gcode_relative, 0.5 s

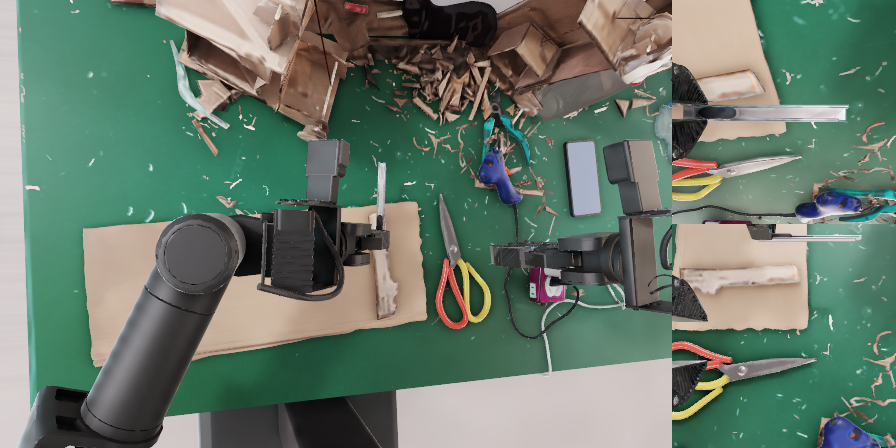R 245 -197 182, -1 15 -99, 8 -99 -15, 31. L 267 -30 81, 2 -67 -74, -7 -74 67, 12. Camera 282 200 695, 1 -26 -97, -1 -97 26

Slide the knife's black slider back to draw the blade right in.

T1 G91 G1 X-0.1 Y-0.4 Z0.2 A0.0 B0.0 C0.0 S30.0
T2 G91 G1 X56.0 Y1.8 Z-17.2 A29.7 B1.0 C-5.4 S0.0
